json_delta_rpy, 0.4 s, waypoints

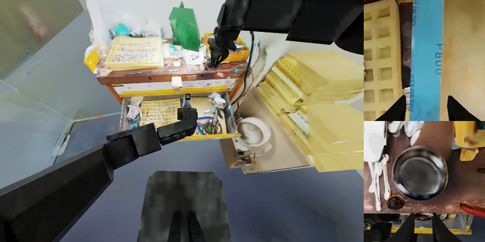R 692 -119 301, 7 7 -100, 7 -100 -6, 17. L 588 5 60, 65 6 -75, 2 -100 -6, 40. Base. Camera 219 21 568, 52 1 -85, 2 -100 0

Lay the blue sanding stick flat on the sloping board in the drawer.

{"right": {"position": {"x": 1.3, "y": -0.7, "z": -0.4}, "rotation": {"roll": -0.1, "pitch": -0.1, "yaw": -0.5}, "grip": 0.32}, "left": {"position": {"x": -29.5, "y": -4.8, "z": 50.4}, "rotation": {"roll": -0.3, "pitch": -1.7, "yaw": 0.2}, "grip": 0.41}}
